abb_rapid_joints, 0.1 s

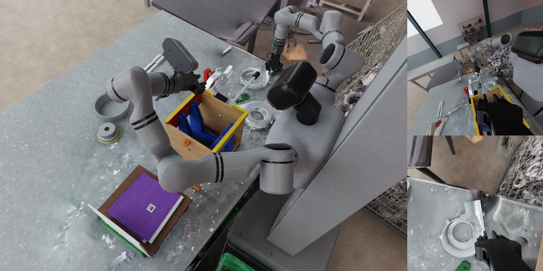R joints 25 62 -110 -51 -98 -83 -116, 276 -505 70, -4 4 -100, -99 -15 4, 23. L joints -64 -56 86 63 53 104 -112, 327 90 474, -3 -80 -60, -92 26 -30, 26. Camera -27 595 1090, 31 -46 -83, -83 -56 0
T_ROB_R: MoveAbsJ [24.7,61.9,-109.7,-50.7,-97.8,-82.9,-116.2], vmax, fine, tool0;
T_ROB_R: g_MoveTo 22.5;
T_ROB_L: MoveAbsJ [-63.7,-56.0,85.6,62.7,52.9,103.7,-112.2], vmax, fine, tool0;
T_ROB_L: g_MoveTo 26.2;

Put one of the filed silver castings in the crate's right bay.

T_ROB_R: MoveAbsJ [24.5,62.2,-109.9,-50.4,-98.5,-81.1,-119.0], vmax, fine, tool0;
T_ROB_R: g_MoveTo 23.3;
T_ROB_L: g_MoveTo 25.8;
